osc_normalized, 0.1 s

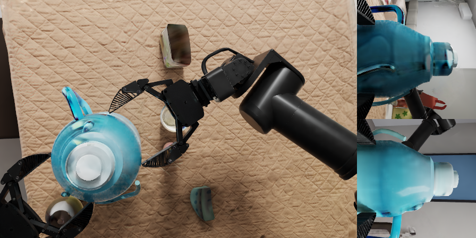R 256 214 248, -53 85 0, 85 53 1, 105. L 202 288 249, 64 -77 1, -77 -64 -1, 105. Camera 297 200 856, 0 -15 -99, 0 -99 15

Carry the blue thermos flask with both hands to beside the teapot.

[0.010, -0.024, -0.003, 0.000, 0.000, 0.000, -1.00, -0.017, 0.017, -0.002, 0.000, 0.000, 0.000, -1.00]
